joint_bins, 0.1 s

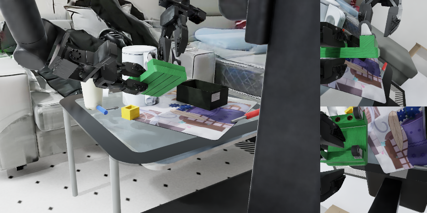R joints -81 -25 90 -108 113 -68 -36, 256 38 221, -43 32 -84, -90 -10 42, 50. L joints -55 60 -102 -76 -27 -58 17, 280 129 151, 2 -95 -32, -60 24 -76, 22. Camera -527 573 387, 80 -50 -33, -53 -85 0

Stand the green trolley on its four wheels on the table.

133 132 114 132 101 108 162 179 129 129 123 133 146 121 119 0
